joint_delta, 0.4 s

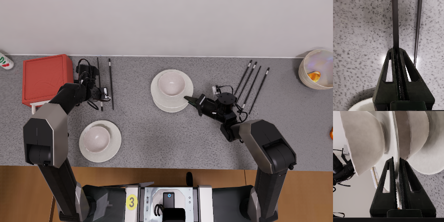R joints 20 122 -48 -55 33 77, 425 -79 96, 52 78 -35, -23 -27 -94, 6. L joints -6 123 -91 34 5 -12, 451 304 68, 33 5 -94, 15 -99 0, 6. Camera 151 11 843, 28 0 -96, 1 -100 1

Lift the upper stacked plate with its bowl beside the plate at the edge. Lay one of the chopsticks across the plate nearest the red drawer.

R500489494487501499494 L500496500500501500494
